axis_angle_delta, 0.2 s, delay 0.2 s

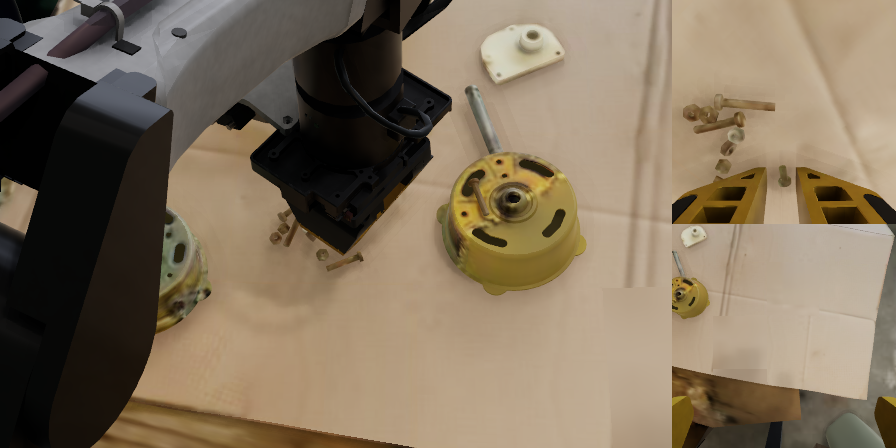R 278 -273 310, 46 1 -89, 0 -100 -1, 94. L 411 32 19, -4 1 -100, 80 -60 -4, 13. Camera -5 -12 705, 51 7 -86, 4 -100 -6

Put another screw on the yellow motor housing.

right position: 0.0 0.0 0.0
left position: 0.1 -0.2 -0.5; rotation: 0.11 0.10 -0.99 0.5; gripper: 1.3
